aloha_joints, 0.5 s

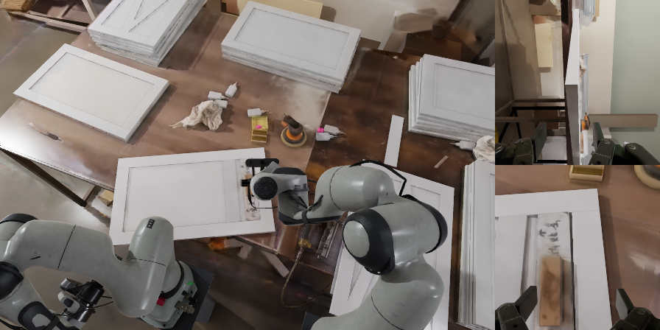R joints 2 32 37 -124 -90 157 92, 465 128 76, 44 17 -88, 38 -93 1, 88. L joints 104 61 26 -122 -55 72 103, -3 542 7, 100 -10 0, 0 0 100, 56. Camera -43 -15 1203, 44 17 -88, 36 -93 0
[1.808, 1.073, 0.455, -2.129, -0.957, 1.252, 1.801, 0.63, 0.034, 0.552, 0.652, -2.173, -1.565, 2.749, 1.605, 1.00]

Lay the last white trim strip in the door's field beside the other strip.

[1.808, 1.073, 0.455, -2.129, -0.957, 1.252, 1.801, 0.62, -0.076, 0.494, 0.598, -2.223, -1.641, 2.852, 1.606, 1.00]
